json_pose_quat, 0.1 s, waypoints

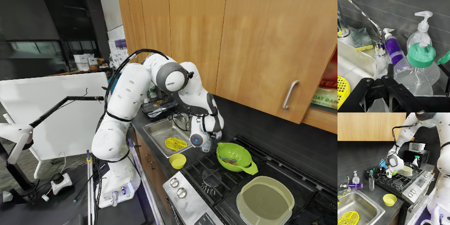R 619 75 141, 72 51 -47, 58 -82 0, 65. Camera 3 -529 763, 40 79 -46, 88 -47 -5
{"arm": {"position": [0.619, 0.075, 0.141], "rotation": [0.155, -0.817, -0.259, -0.492], "gripper": 0.065}}

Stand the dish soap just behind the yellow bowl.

{"arm": {"position": [0.612, 0.077, 0.151], "rotation": [0.153, -0.815, -0.264, -0.493], "gripper": 0.024}}
